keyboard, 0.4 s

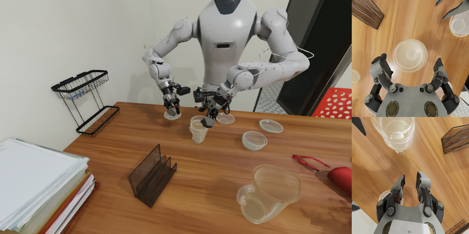R -15 427 625, 33 79 -52, -73 -14 -67, 29. L 112 414 555, -58 81 -3, -5 0 100, 113. Camera 565, -2 58 81, 100 4 0

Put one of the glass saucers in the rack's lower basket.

R> d55 f4 w14 k6 q10 j4 x6 L> d35 r35 s1 q1
